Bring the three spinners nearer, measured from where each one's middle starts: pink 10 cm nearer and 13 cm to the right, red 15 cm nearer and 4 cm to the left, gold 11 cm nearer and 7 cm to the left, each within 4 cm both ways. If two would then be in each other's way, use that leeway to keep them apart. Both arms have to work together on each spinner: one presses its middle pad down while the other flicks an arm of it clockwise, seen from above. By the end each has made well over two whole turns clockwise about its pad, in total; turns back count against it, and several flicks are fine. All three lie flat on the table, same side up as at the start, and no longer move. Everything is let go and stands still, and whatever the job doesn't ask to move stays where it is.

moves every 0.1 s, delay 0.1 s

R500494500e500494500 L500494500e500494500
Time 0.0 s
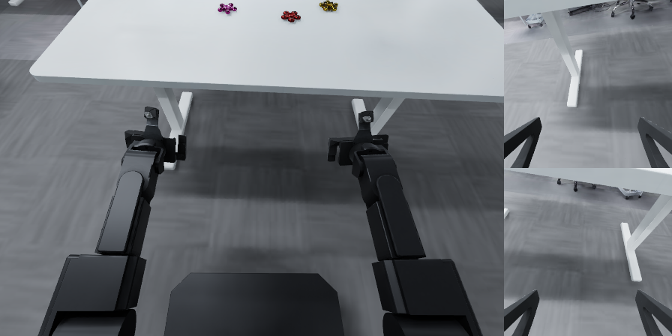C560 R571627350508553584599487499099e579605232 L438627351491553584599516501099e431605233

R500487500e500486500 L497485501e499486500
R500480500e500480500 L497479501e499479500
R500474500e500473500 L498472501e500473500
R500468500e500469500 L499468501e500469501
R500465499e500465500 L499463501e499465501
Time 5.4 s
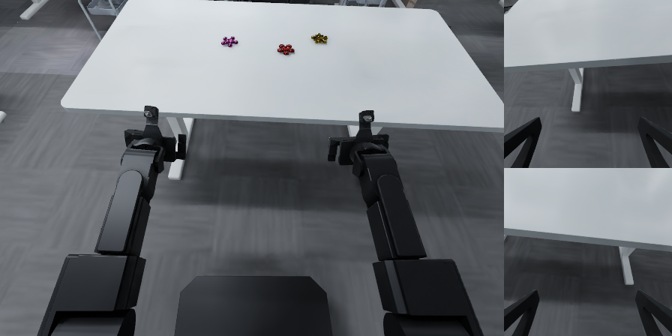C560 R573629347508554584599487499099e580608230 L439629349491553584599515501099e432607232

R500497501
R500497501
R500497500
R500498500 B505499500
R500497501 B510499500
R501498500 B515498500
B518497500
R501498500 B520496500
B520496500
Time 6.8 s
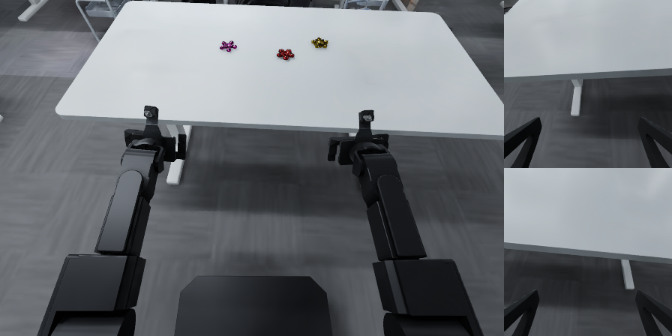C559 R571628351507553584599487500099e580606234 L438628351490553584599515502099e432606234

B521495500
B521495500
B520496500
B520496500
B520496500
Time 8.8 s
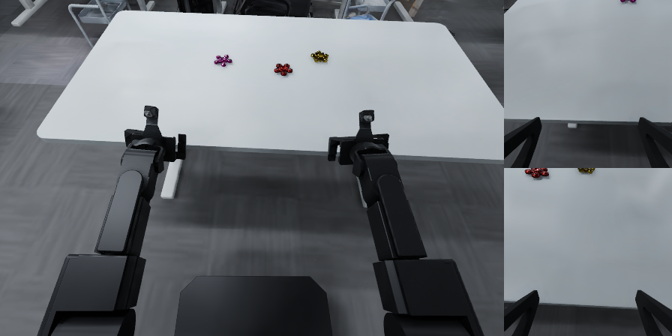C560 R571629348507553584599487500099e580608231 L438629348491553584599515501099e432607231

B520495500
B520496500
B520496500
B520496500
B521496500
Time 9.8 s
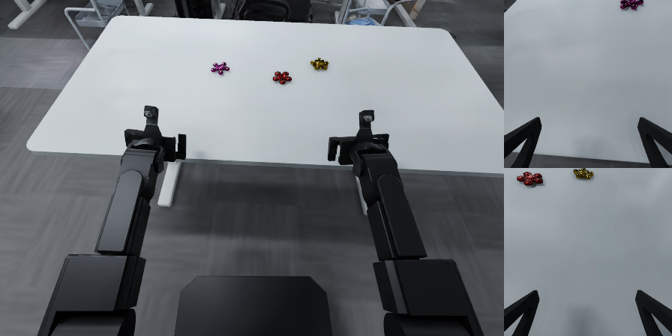C560 R570628352507553584599487500099e579607234 L436628351490553584599515502099e430607234

B520496500
B520496500
B520496500
B520496500
B521496500
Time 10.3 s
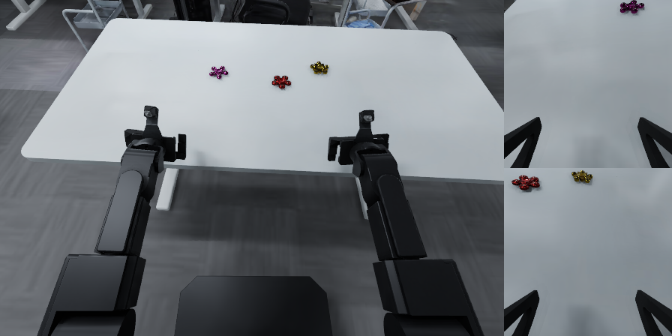C560 R572628352508553584599487499099e580607235 L439628354492553584599515500099e431607237

B521496500
B521496500
B520495500
B520495500
B520495500
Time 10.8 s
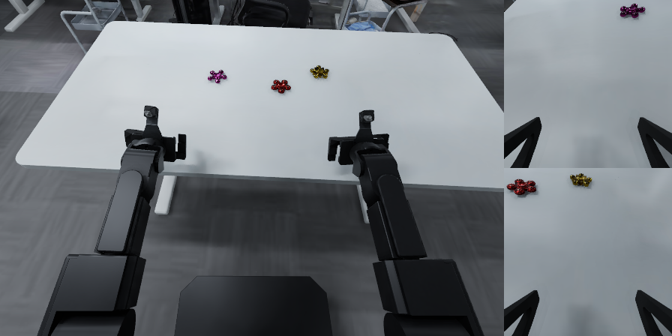C560 R575629353506553584599487500099e584607235 L441629352490553584599515502099e436607235

B520496500
B520496500
B520496500
B521496500
B521496500
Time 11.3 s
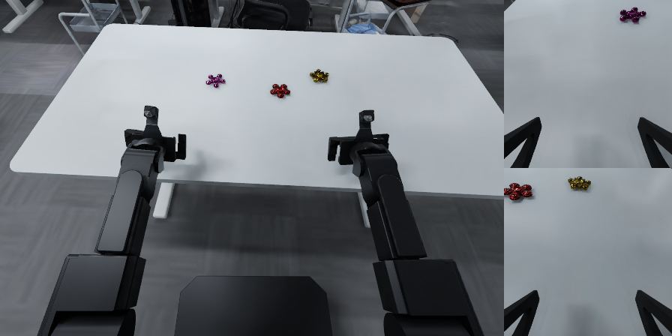C560 R572630350507553584599487500099e580609232 L438630350490553584599515502099e432608233

B521496500
B521495500
B520495500
B520495500
B520496500
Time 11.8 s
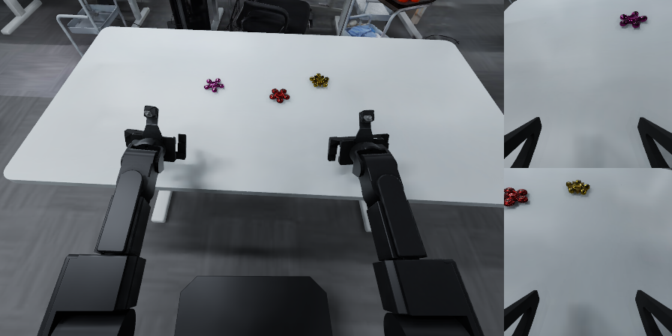C560 R573627349507553584599487500099e582605232 L440627350490553584599515501099e433605232

B520496500
B520496500
B520496500
B520496500
B520496500
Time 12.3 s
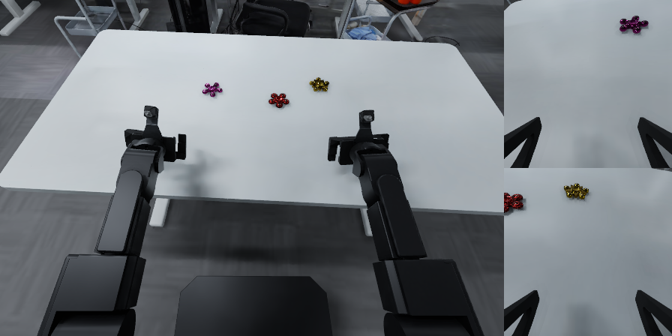C560 R573629351507553584599487499099e581607233 L439629352491553584599515501099e432607234

B521496500
B521495500
B521495500
B521495500
B520496500
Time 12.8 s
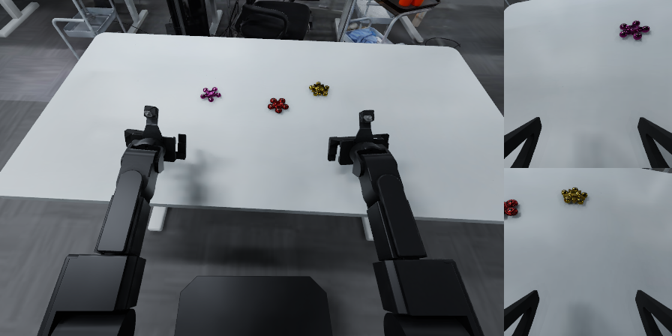C560 R572627352507553584599487499099e580606234 L438627353491553584599515501099e431606235

B520496500
B520496500
B520496500
B520495500
B520495500
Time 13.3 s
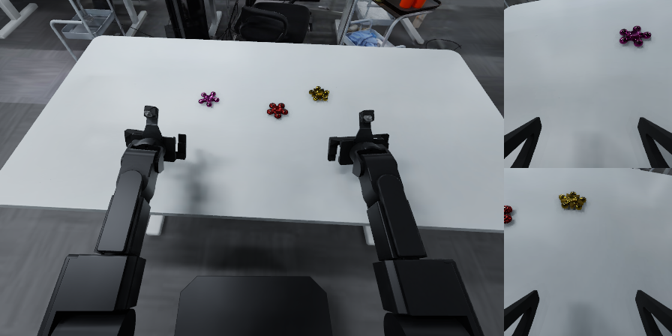C560 R578629351507553584599487500099e587608234 L444629351490553584599515502099e438607234

B520495500
B521496500
B521496500
B521496500
B520496500
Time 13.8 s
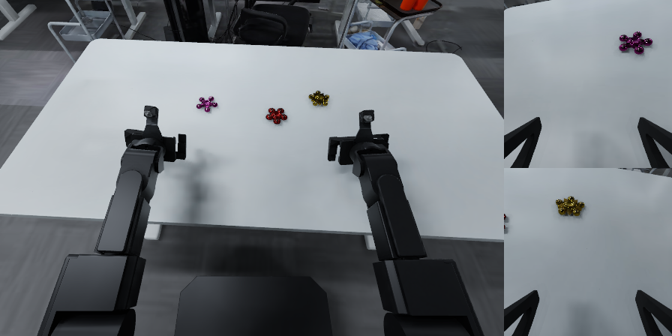C559 R570631353508553584599487499099e578610235 L437631354491553584599515501099e429610237

B520496500
B520496500
B520496500
B520496500
B520495500
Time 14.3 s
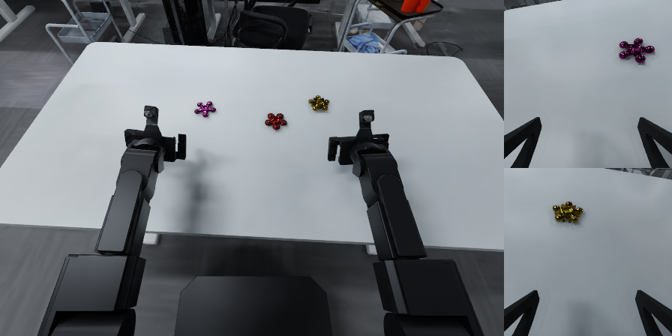C560 R572628350508553584599487499099e580606232 L439628351491553584599515501099e431606234

B520495500
B520495500
B521496500
B521496500
B521496500
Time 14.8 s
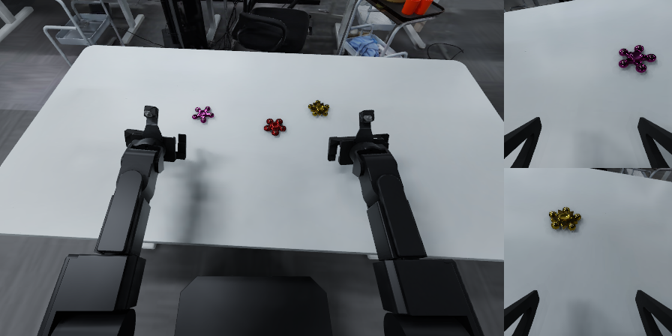C560 R573629350508553584599487499099e581607233 L440629352491553584599515501099e432607234

B521496500
B520496500
B520496500
B520495500
B520495500
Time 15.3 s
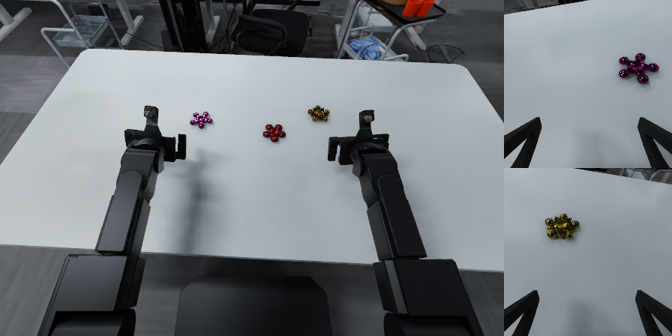C560 R569632354508553584599487499099e576611236 L435632355491553584599515501099e428611238

B520495500
B520496500
B520496500
B520496500
B521496500
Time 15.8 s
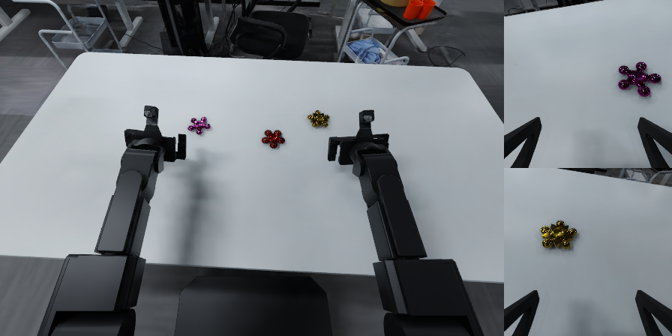C559 R572629354508553584599487499099e580607236 L439629355491553584599515501099e431607238

B521496500
B521496500
B521495500
B520495500
B520495500
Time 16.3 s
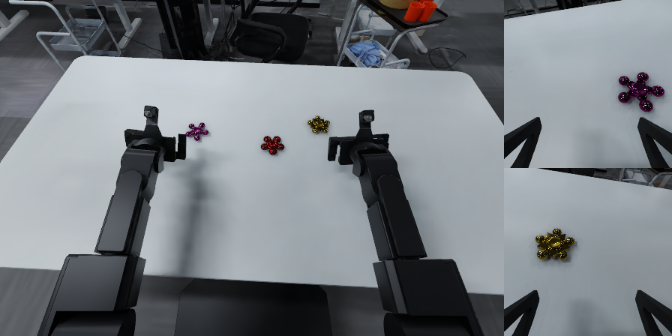C560 R567624351508553584599487499099e575603234 L434624352491553584599515501099e426602235

B520496500
B520496500
B520496500
B520496500
B520496500
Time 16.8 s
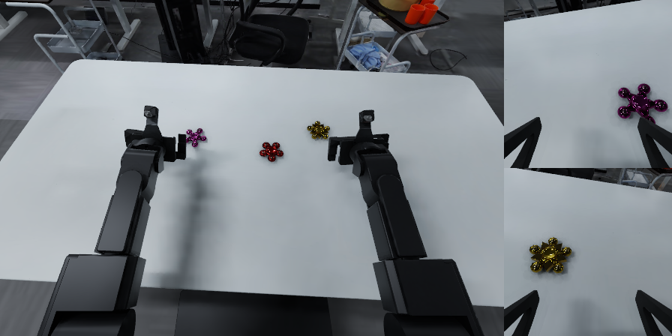C560 R572629352508553584599487499099e580608235 L439629354491553584599515501099e431608236

B520496500
B521496500
B521495500
B516496500
B511497500
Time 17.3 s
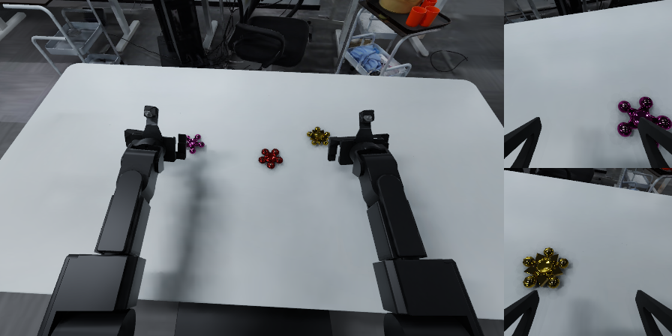C560 R570629352507553584599487500099e578607235 L436628353490553584599515502099e430607235

B506498500
hold
hold
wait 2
R495499503492497500500 L506498500492501499500
R490498507485494500500 L511498501485503498500
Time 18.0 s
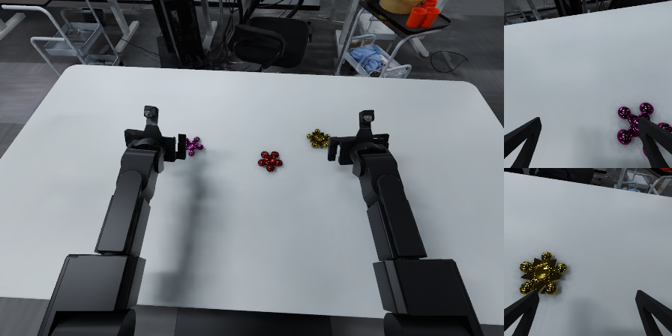C559 R568627351507556582599487500099e577604236 L435627352491556582599515501099e428604237

R485488517485492501500 L518487508486504497500
R483488520485492501500 L522483511486503497500
R481494518484492501500 L526486509485504497500
R480500516482493501500 L529490508485504496500
R480501516482493500500 L529494508485504496500
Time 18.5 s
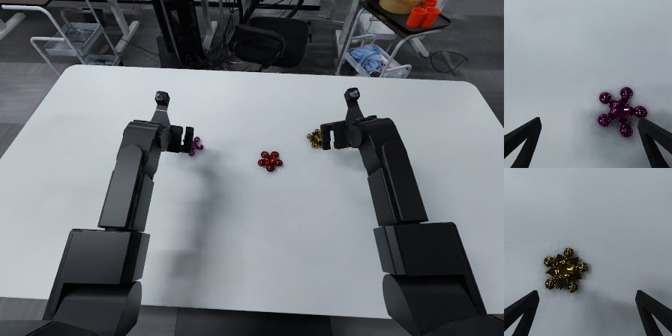C559 R560624357497578562598491517099e578600251 L442625352497580561599510492099e429602247

R479501516483493501500 L526499507484504496500
R483502511489495502500 L517500506490502498500
R486510506489496502500 L511504505491502498500
R487517501487495502500 L509511501489502498500
R487515504488495502500 L507511503489502498500
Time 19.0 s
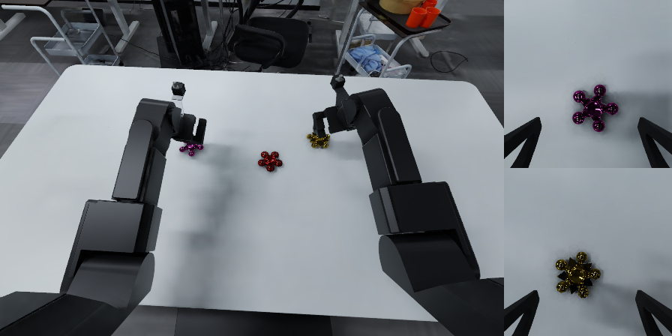C559 R556625362492591542596496527099e578594265 L450626354503591541599503487099e433599258

R489508504492497502500 L507506503493502498500
R490508502496499502500 L505505503
R490510500 L505506501
R490511499 L505506501
R491510499e501497502 L505507500e496497502
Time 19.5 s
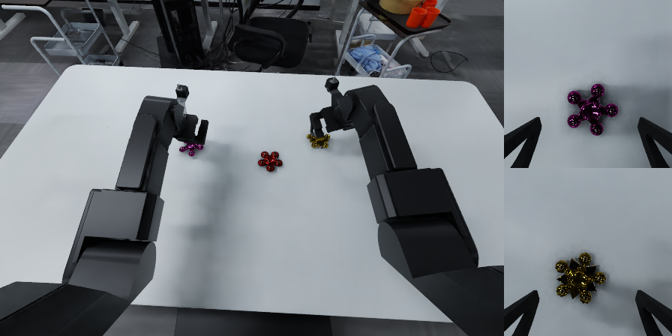C559 R555629363491594534595499530099e578592270 L451630355504594534599500486099e433598261

R491510498e501497502 L504508500e496497501
R495508498 L501505499
R502504499 L496502499
R502502499 L497501500
R502502499 L497500500
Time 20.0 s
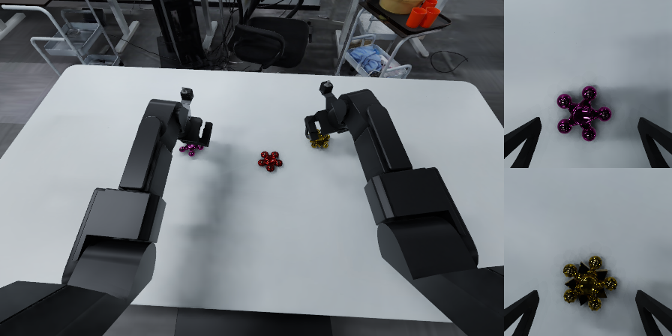C559 R552631363489594533595500532099e577592270 L454632355506594534599499484099e433598262

R502502500 L497500500
R502502499 L498499500
hold
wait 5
R500506502 L499505500
R501512503 L497510501500501501500
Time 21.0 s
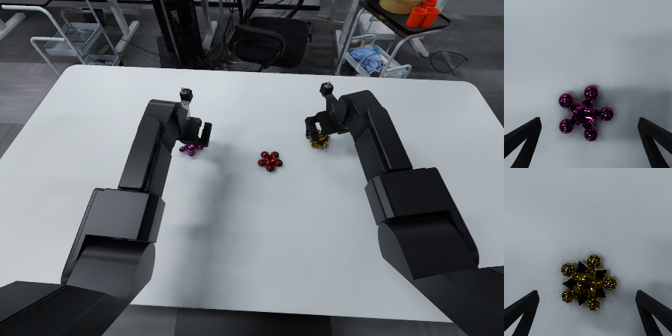C559 R552632363489594533595500531099e578592270 L453632355506594534599499485099e433598262

R501515501 L497513499
R501510500 L498509499
R500507500 L500508499
R500505501 L500508499
R500506501 L500508499
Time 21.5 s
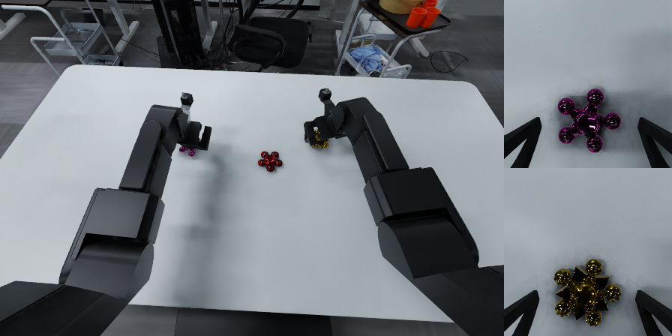C559 R552638363488594533595502531099e578591271 L452637355506594534599500484099e432598262

R500506501 L500508499
R499503501 L501506498
R499503501 L501505498
R499503501 L501505499
R499502501 L501504499
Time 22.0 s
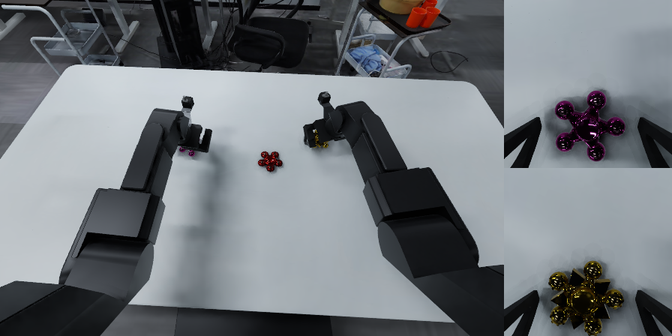C559 R553641363488594533595502530099e578591271 L452640355506594534599500484099e432598262

R498501500 L501502499
R498501499
R498501499 L501500499
R498501499 L501500498
R498501499 L501500499
R498501499
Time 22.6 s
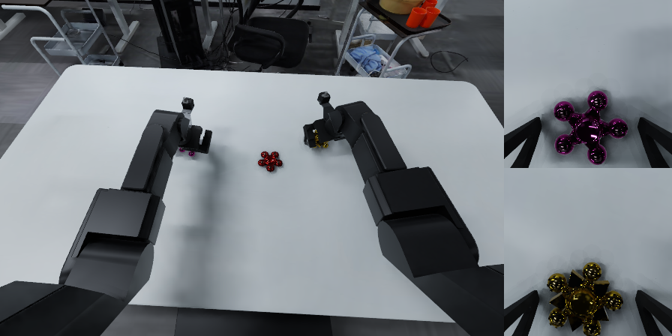C559 R553641363488594533595501531099e578591271 L452641355506594533599500484099e432598262

R498501499
hold
R498501499
hold
R498501499500500499495 L501499500500500500495
R499501499500500499495 L501499500500500500495
R498500499500500500491 L500499500500500500491
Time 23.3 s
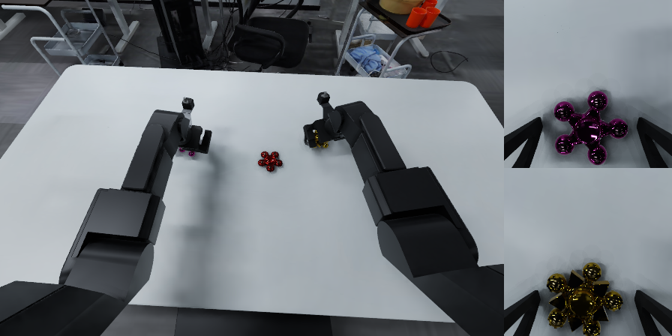C559 R553641364489594533595500531096e577591271 L452641355505594534599500484096e432598262

R500500500500500500491 L500499500500500500491
R500500499500500500491 L500499500500500500491
R501500499499501500491 L500499500500500500491
R501500499499501500491 L500499500500500500491
R501499499500500500491 L500499500500500500491
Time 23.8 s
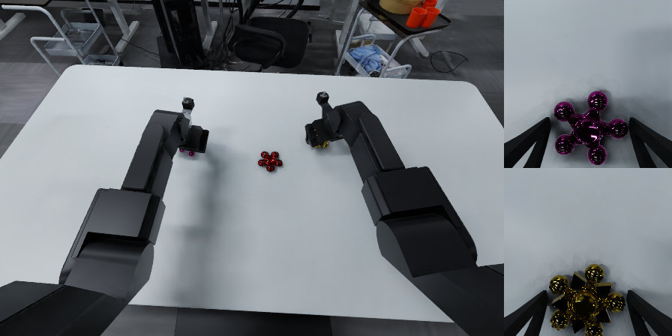C559 R552641364489594533595500531079e577591271 L452641355505594534599500484078e432598262

R501499499500500500491 L500499499500500500491
R501499499500500500491 L500499499500500500491
R500499499500500500491 L500499500500500500491
R500499499500500500495 L500499500500500500491
R500499499500500500495 L500499499500500500495
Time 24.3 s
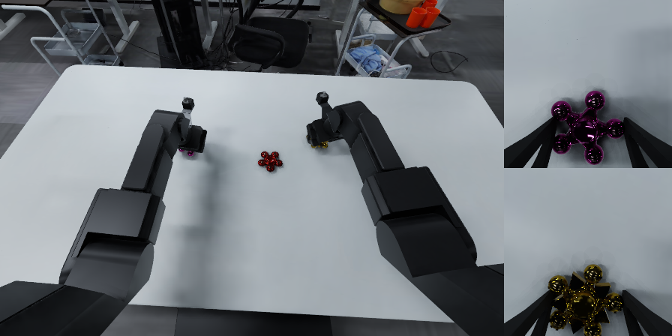C559 R552641364489594533595500531070e577591271 L452641355505594534599500484068e432598262

R501499499500500500495 L500499499500500500495
R500494499500500500505 L500494500500500500495
R500489499 L500490499499500500505
R499481501 L501481500
R499473503 L501473503
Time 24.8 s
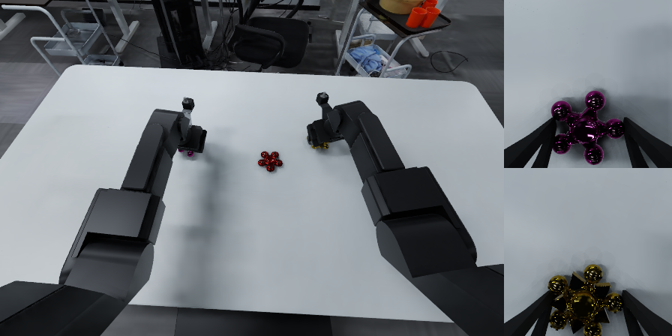C559 R552641362490595530595500531070e577591271 L452640354505595531599500484068e432598262

R499475506503500501500 L500478505503500499500
R499483507504500502500 L500488504
R500489505503500502500 L499494502
R500490505 L499495502
R500490504 L499494503
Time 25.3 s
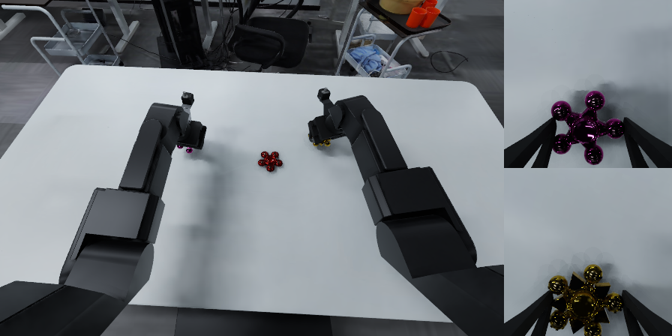C559 R552637362491595530595499531070e577592271 L453635354505595532599501483068e432598262

R500490504 L499494503
R502492504 L499496502
R502495503 L499497501
R501496502 L499497501
R500497501 L499497501
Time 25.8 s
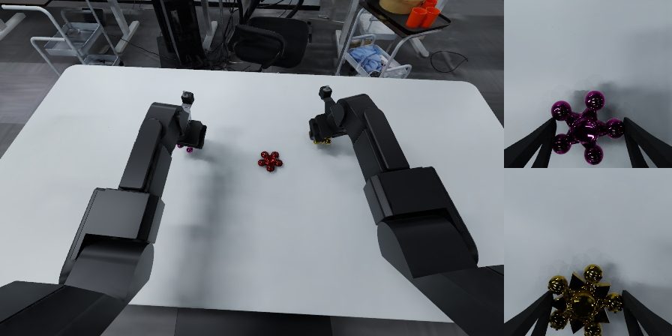C559 R553635363490594532595500531070e577591271 L453635354505594533599500483068e432598262

R500497501 L499498501
R500498501 L499498501
R500498501 L499498501
R500498501 L499498501
R500498501 L499498501
R500498501
R500498501 L500498501
hold
R500498501
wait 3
R495499491 L509499492500504500500
R490498482 L519498484500508500500
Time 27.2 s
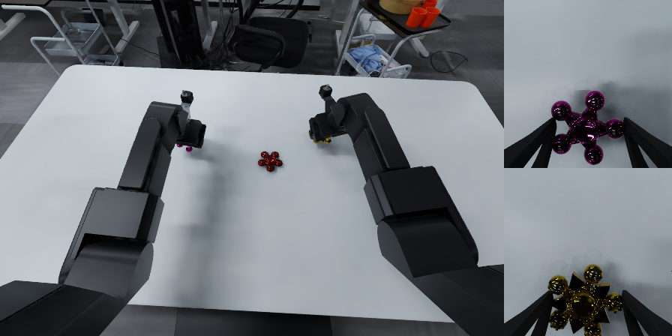C559 R552634363490594533595500531070e577592270 L453634355505594533598500482068e432598261

R484499474 L527498477500509500500
R481502468 L533503469499509500500
R479500473 L531503472499508500500
R476497475 L534500474500508499500
R475496473 L534499473500508499500
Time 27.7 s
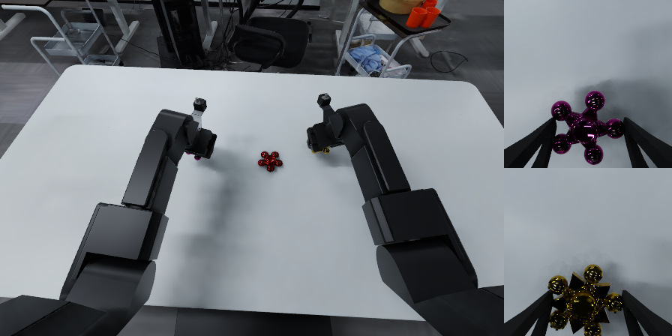C559 R549633353490594532596500529070e577597261 L462633346509594533596501471068e433600256

R476498473 L532500473500508500500
R475500472e496508480 L533502472499508500500e503504485
R476498472e497506481 L533500473499508500500e502503487
R479499472500497499500 L530500473500508500500
R486506477 L523507477500507499500
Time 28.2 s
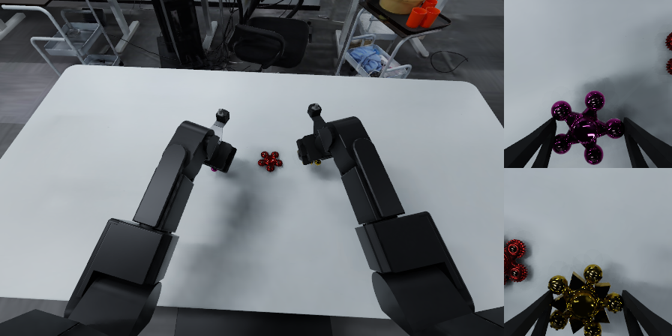C559 R541632341490594533595500530070e575600253 L476632336513594532592501460068e436603250

R488510484 L520512481499506499500
R489511486 L517513484499505500500
R488510487 L515512485499505500500
R487508489 L513512485498504500500
R488506491 L510510488498503500500
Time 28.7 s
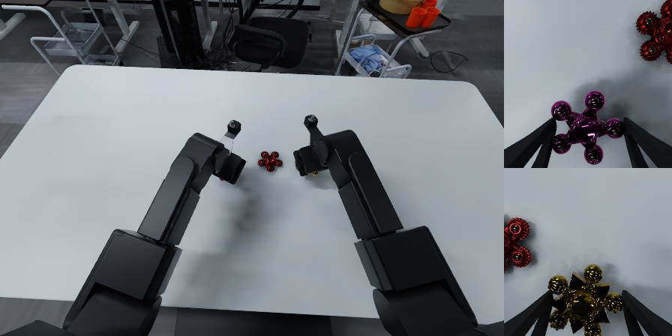C559 R539636336490594533595499530070e575602248 L482635331516594532588501453068e436604247

R489507492e500500496 L508511491e497499498
R491509493e501499497 L507513492e496499499
R494511493 L504514492
R500511494 L499512494
R500513493 L500510494
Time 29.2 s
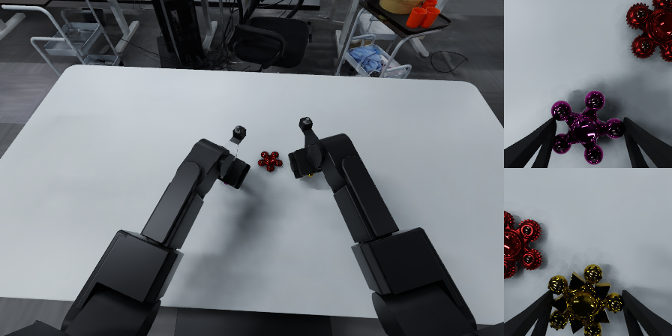C559 R536637336489593535595499531070e574602248 L484638329517593531587501451068e436604247

R499511492 L502508494
R499509492 L502507493
R499508492 L502505493
R499508492 L502505494
R499508492 L501505494
R499508492 L502505494
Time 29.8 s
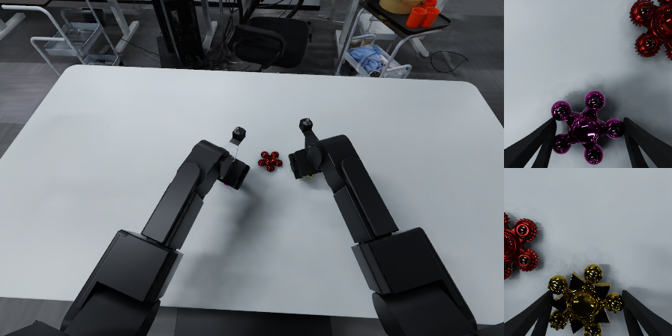C559 R536638336490593534595499531070e574602248 L484639329517594531587501451068e436604247

R499506494 L501504494
R500502498 L500503495
L500501497
hold
hold
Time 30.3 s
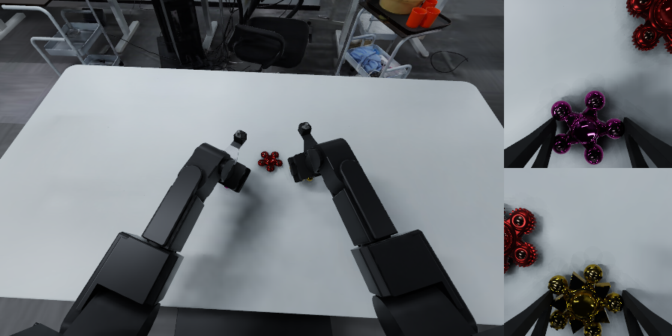C559 R536640334490594533595500531070e574602247 L485640328517594530587500451068e436604246

hold
R500499500500500500523 L500499500500500500525
R500499500500500500523 L500499500500500500525
R500499500500500500515 L500499500500500500517
hold
hold
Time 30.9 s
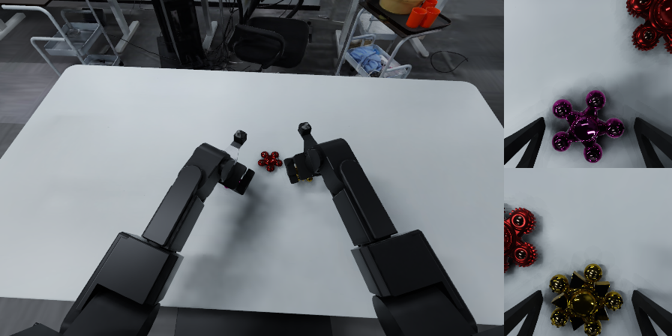C559 R536640334490594533595500531092e574602247 L485640328517594530587500451091e436604246

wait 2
R500492500 L500492500
R500485500 L500485500
R499473502 L500474502
R499463504503500501500 L501465503
R486466511504500501507 L495467506503499499500
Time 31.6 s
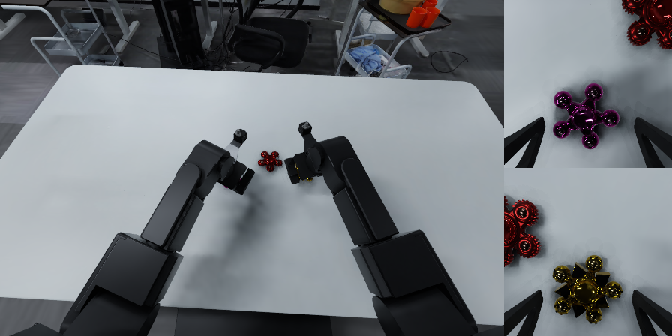C559 R536637332491595529595499531092e574602248 L484636326515595527587500450091e435604246

R474473517504500502507 L490472508503500498500
R461477518504499502500e480496525 L482477508e479492508
R454481515502499502500e475496525 L478479509503499500500e475490509
R458485514 L477480508503500502500
R472489511 L491484506
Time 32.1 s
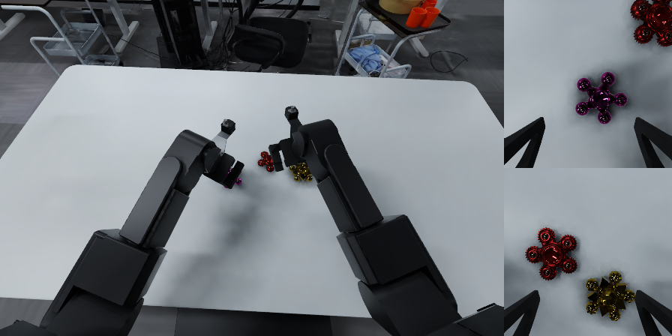C559 R524628337491594532595499530098e568601255 L477629326516595527587499451091e428602247

R474495510 L489486506
R477502509 L484488506e478490505
R473502510e487494516 L478489506e473488505
R474498508e491493516 L482490507503500501500
R486499506 L491490506
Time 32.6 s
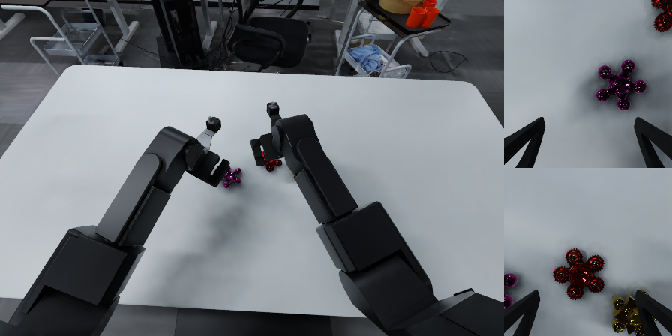C559 R514629341491594532595499530098e561600260 L469627326515595527587500451091e419598248

R493501504 L493491505
R494501502 L491492505e482489506
R494500501 L490492505e479487508
R494500501e505496506 L490492505502501502500
R494501501e506495507 L496490505
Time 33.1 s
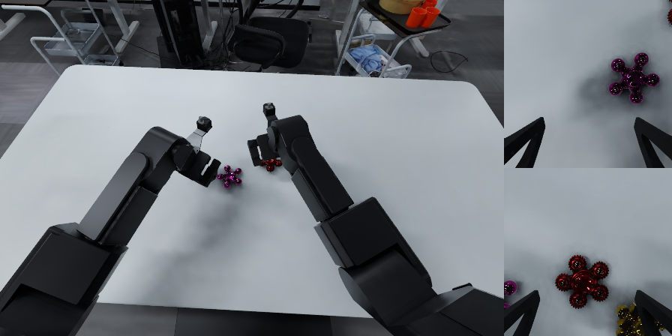C559 R512631341490594532595500530098e561600262 L464627326516595527587500451091e412595248

R499500503 L497490505
R503498505 L496491505e486488508
R501497504 L497492505e487489508
R500496504 L497491505503501502500
R501495504 L503491506
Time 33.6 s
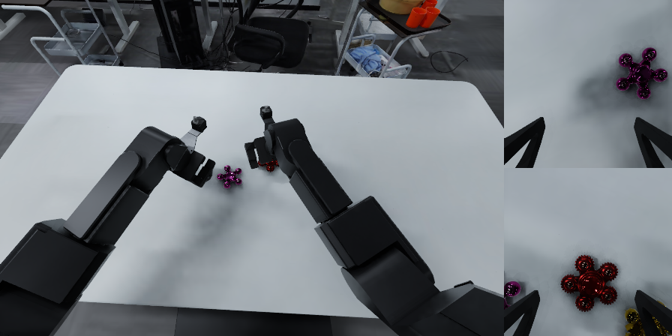C559 R511633341490594532595499531098e562599263 L461627326515595527587500451091e407592249

R500495504 L505491505
R500495504 L504492504
R501495504 L504492504
R501497502 L504493504
R501498501 L503495504
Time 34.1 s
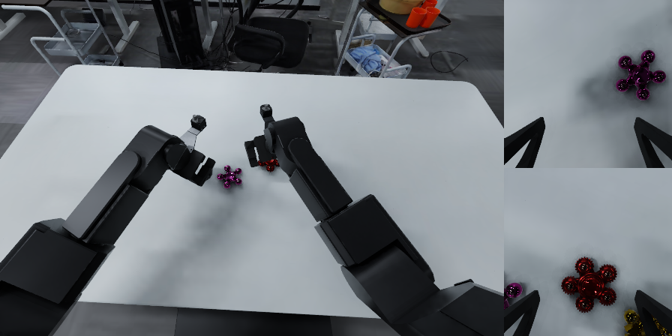C559 R511632342490594532595500531098e562599263 L461626327516594529587500451091e407592249

L501496502
L500498501
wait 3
R500506500
R501511500
R501515498500500500500
